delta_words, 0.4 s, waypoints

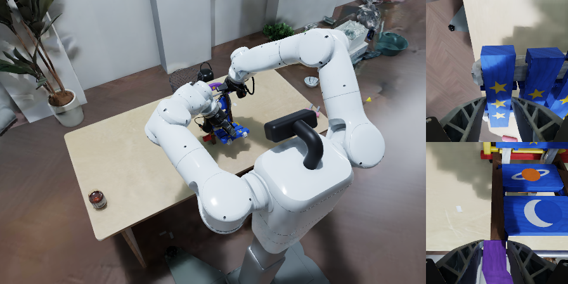R 63 886 987, -21 91 37, -87 0 -49, 24. L 88 972 818, 58 82 -5, -44 37 82, 26. Camera 1099, 0 78 62, 100 0 0

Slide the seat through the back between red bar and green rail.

R right 0 close 24 L left 2 down 2 away 3 tipaway 0 close 26
